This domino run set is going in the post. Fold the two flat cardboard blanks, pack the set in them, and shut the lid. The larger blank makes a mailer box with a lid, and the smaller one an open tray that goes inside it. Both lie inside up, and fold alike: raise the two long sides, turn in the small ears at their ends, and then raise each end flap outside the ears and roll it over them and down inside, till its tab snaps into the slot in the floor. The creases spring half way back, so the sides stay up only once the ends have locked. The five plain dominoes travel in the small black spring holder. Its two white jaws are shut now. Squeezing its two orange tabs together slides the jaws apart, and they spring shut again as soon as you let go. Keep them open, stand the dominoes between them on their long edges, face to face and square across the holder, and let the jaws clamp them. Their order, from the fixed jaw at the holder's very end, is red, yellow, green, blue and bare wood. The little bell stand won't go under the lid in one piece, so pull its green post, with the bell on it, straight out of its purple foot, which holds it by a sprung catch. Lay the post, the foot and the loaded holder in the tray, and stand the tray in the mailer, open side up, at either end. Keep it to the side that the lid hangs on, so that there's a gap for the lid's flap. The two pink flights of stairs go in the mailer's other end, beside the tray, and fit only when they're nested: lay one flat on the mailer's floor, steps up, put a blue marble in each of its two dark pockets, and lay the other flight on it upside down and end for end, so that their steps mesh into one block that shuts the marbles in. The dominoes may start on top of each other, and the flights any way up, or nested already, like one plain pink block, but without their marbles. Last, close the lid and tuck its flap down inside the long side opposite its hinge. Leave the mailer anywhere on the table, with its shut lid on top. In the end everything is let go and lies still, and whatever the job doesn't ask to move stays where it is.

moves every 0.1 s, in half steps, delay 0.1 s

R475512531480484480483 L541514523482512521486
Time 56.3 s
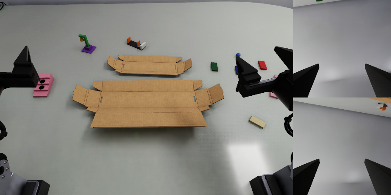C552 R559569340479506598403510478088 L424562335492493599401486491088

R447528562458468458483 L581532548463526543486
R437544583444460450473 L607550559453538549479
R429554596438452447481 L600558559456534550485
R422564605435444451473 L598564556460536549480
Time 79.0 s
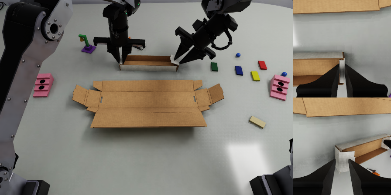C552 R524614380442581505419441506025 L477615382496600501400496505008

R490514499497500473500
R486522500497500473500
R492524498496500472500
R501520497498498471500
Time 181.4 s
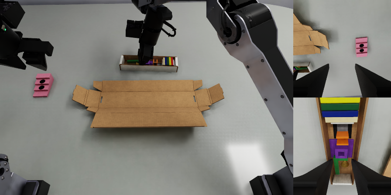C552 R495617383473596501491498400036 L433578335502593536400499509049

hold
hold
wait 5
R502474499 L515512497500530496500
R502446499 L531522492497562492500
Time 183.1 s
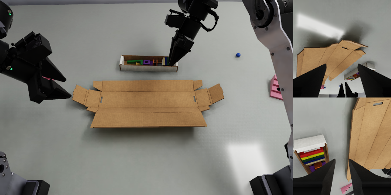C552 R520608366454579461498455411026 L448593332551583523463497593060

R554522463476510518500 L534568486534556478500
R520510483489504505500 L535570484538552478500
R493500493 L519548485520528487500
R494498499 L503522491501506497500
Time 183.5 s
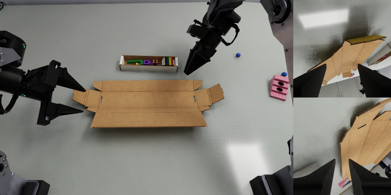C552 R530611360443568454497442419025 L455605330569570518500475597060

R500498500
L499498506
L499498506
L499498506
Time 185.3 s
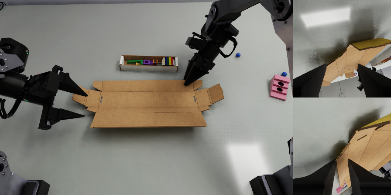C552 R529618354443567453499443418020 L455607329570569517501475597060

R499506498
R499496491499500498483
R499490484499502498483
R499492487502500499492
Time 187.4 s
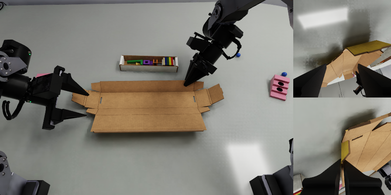C552 R529616352443573463499454411002 L456610331570569520500472596060

R501500494538500499498 L511536491
R502502496539500498498 L508524490
R503504493539500498498 L513510494
R503506493538500497498 L520504494
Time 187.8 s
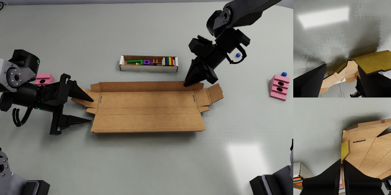C552 R528616352443580483499478402002 L458616331571568519500473596060

R502506496522500498498 L523502495
R502506496508500497498 L523502495
R503506498 L514494507
R503506498 L506486520
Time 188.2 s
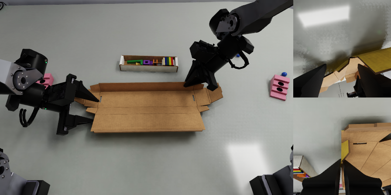C552 R528616352443582494499492400002 L462616331571568518500474597060

R503506498 L502478529
R503506498 L503470531
R503506498 L506468534
R503506498 L505466537505500497500
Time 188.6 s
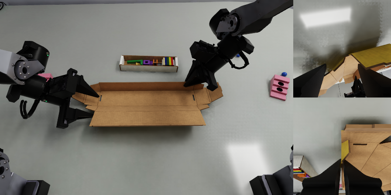C552 R529616352444582495499492400002 L462613334570570516500477597060

R502506496 L507466541508500497500
R501506494 L507468541508500497500
R500506493 L508474538508502497514
R500506493 L506482532505502497513
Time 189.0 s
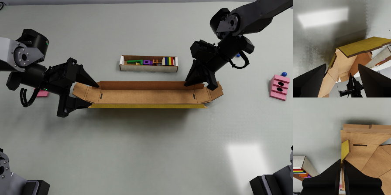C552 R529616353444583496498493400002 L462609340570569519500474597064

R499506491 L506486527502502496520
R499506491 L507488526501500497514
R499506491 L506490517502500499508
R499506491 L505494508
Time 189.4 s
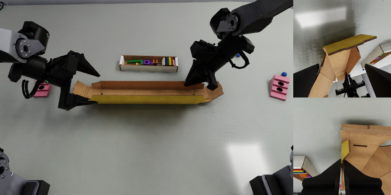C552 R529616353444583496498493400002 L462607345570569519500473596087

R499506491 L506508506499502498500
R499506491 L508520505
R500504493 L508528505496500498500
R499506491 L507530500494500499500
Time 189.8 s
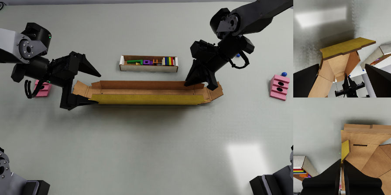C552 R529616353444583496498493400002 L462609346570569519500474596088

R499506491 L506528498487500499500
R499506491 L507524500483500499500
R499504491 L504520500478500500494
R499506491 L505518497477502498494
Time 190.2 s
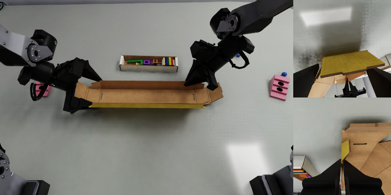C552 R529616353444583496498493400002 L463615345570570512500483598087

R499506491 L505516497477500498500
R499506491 L504518495477500501500
R499506491 L502512492486500500490
R499504491 L502506489494500499490
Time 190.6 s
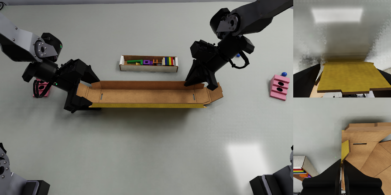C552 R529616353444583496498493400002 L463617345571571503500496600081

R499504491 L502504489497500499493
R500506493 L502504489
R500506493 L502504489498502501482
R500504493 L503504491498502501483
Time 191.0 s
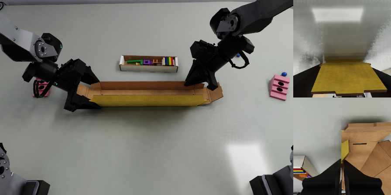C552 R529616353444583496499494400002 L463617345571570503499497600072

R500506493 L503502491497502499489
R500504493 L503502491497502499491
R500504493 L503502493498500501491
R500506493 L503502493498502501491
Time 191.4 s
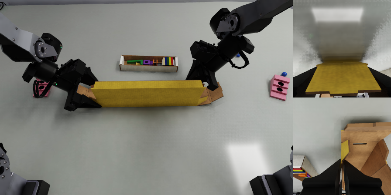C552 R529616353444583495499494400002 L463617344571570503499497600068

R500506493 L505502492
R500504493 L503502493
R500504493496502500524 L503502493
R500506493496502500524 L503502493
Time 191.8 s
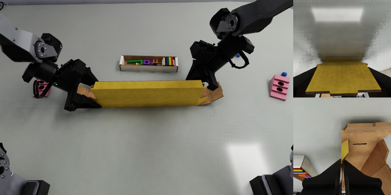C552 R529617352444583495499494400006 L463617344571570503500497600067

R498500497497502502516
R496490505 L493502504
R497490507 L493502504
R498494504 L495502503
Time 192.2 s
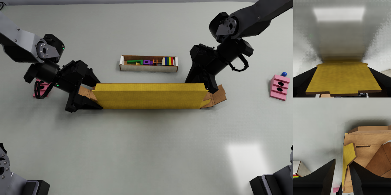C552 R529618351445583493498491400025 L464617343571570501502497600067

R499496503 L495502503
R499470491504500500500 L495502503
R499442479509500499500 L497502502
R499452484507498500500 L497502502
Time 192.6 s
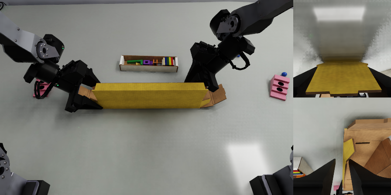C552 R529614351444583495498493400025 L464617343572570501501497600067

R490466485489498498500 L497502502
R479470482473498496500 L497502502
R467468490468498495494
R465474497466498496494
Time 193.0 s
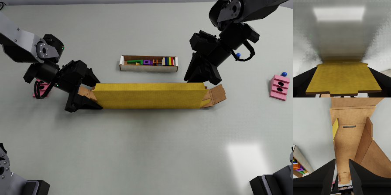C552 R527606346446583487498483401024 L464617343572570501501497600067

R466480498463498495489
R466480498461498494492
R463480498462496496484
R458480498462496496487
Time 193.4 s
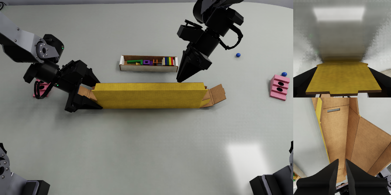C552 R520602344449578464499457410008 L464617343572570501501497600067

R447484491469498496500
R436488486476498496500
R443488482482498498500
R454492484492498498500
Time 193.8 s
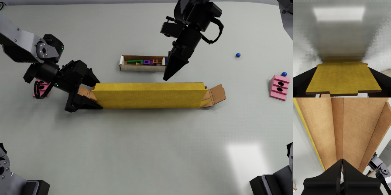C552 R510598340451570448498439421000 L464617343572570501501497600067

R462498486
R466498488
R472498490
R478498492
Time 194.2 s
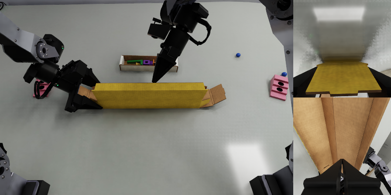C552 R503597337452569445498437423000 L464617343572570501501497600067

R482500495
R484500494
R484498494
R484500494
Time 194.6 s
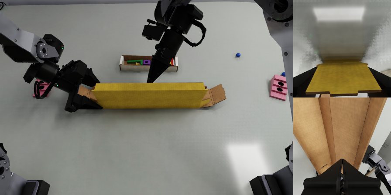C552 R500597336452569445498437423000 L464617343572570501501497600067

R484500494
R489500498
R496500500
hold
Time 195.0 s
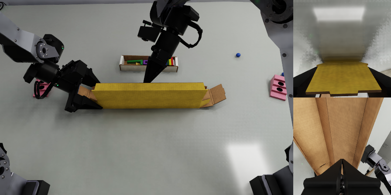C552 R497597335453569445498437423000 L464617343572570501501497600067

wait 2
R502502484501502502500
R507504470
R508508454
R506514453
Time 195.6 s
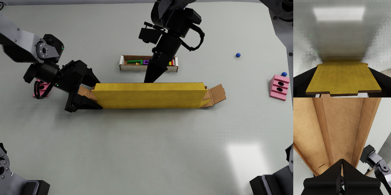C552 R497598332451569447498438422000 L464617343572570501501497600067

R503520457
R503524460
R503526465
R503528467
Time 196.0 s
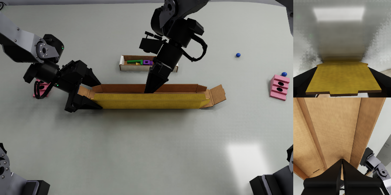C552 R497600326450569448498439421000 L464617343572570501502497600067

R509500503
R513468539
R551468557
R590482561
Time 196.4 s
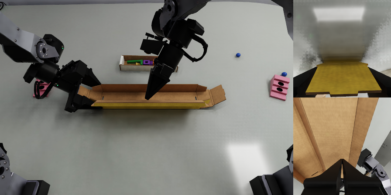C552 R499599328451568446499437422000 L464617343572570501502497600067

R612496552
R613498546499504498500
R602506536514504503519
R594514527530506507519
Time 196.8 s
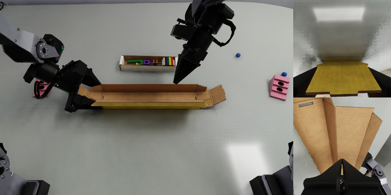C552 R520598338450570448499440420003 L464617343572570501502497600067

R573520510540504510534 L498500501498498501514
R556522497544504510523
R546528490544504510534 L500500500500500500495
R541528486544504510524 L506500494499502498487
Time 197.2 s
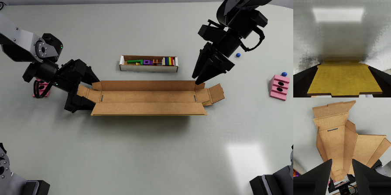C552 R533602343444578472499465406044 L463618344571570502500498600077

R541528486544504510534 L505500497502502499491
R540526484544504512523
R524518485524502508512
R509510485
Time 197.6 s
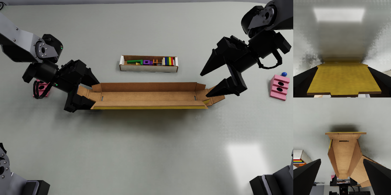C552 R541607344438578497498495400083 L463618343571570501500499600071

R500502496 L503500501502500499506
hold
hold
hold
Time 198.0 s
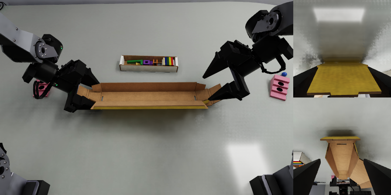C552 R541608343437578498497496400084 L463618343571570501499499600071

hold
hold
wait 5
R498520501 L501498502
R498538504 L499498503
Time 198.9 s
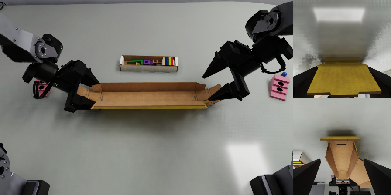C552 R541608343437578499498497400084 L463618343571570501499499600071

R497550499
R498552497496500498500
R499532498
R501514497
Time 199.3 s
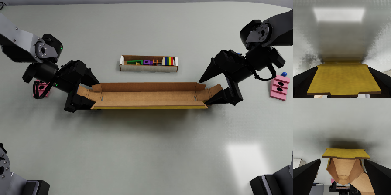C552 R541616344437578499499498400084 L463618343571570501499499600071

R502504499497500499480
R502502499499500498480
R502500499499502498469
R500498500500502500478
